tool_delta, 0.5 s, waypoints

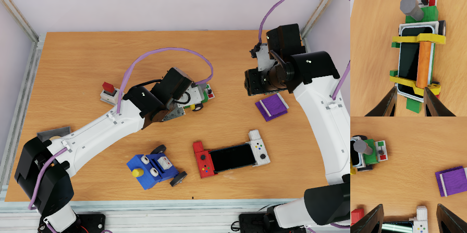R 235 623 376, -8 91 41, 98 1 17, 52. L 2 699 368, 21 81 55, 34 47 -81, 27. Camera 863, 1 92 40, 100 -1 0

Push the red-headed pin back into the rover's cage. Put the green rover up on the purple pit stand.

R542384643506481483499 L436506494471543480499
